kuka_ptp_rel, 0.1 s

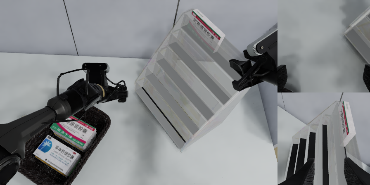R joints -14 74 -84 36 61 -59, 366 -277 410, 73 36 -58, 54 -82 18, 39. L joints -35 106 -74 18 30 -42, 408 69 158, 52 -18 -83, -10 -98 16, 99. Camera -20 -7 897, 50 -3 -86, 1 -100 4

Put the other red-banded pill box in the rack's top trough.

R: PTP_REL {A1 0.06, A2 0.00, A3 0.03, A4 -0.03, A5 -0.05, A6 0.03}
R: GRIP(39.4)
L: PTP_REL {A1 -0.73, A2 -1.00, A3 1.16, A4 1.89, A5 1.77, A6 -5.83}
L: GRIP(99.0)
